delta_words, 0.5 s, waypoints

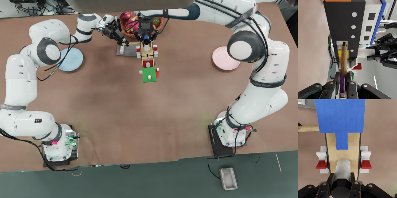R -16 828 629, 2 95 -31, 100 0 9, 31. L -143 913 702, 77 0 -64, 3 -100 2, 13. Camera 1121, 0 94 34, 100 1 0

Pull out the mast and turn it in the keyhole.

R left 3 up 1 near 4 tipaway 0 close 30 L up 3 near 4 tipaway 28 tipleft 3 close 12
